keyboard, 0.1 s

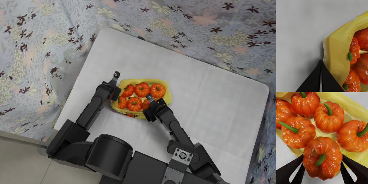R 75 1256 297, -33 84 44, 81 0 59, 77. L -120 1248 386, 17 92 35, 89 1 -46, 1. Camera 1297, 1 96 29, 100 -1 0

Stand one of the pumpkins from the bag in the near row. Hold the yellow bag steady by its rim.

R> d3 r13 s1 x12 L> r2 x1
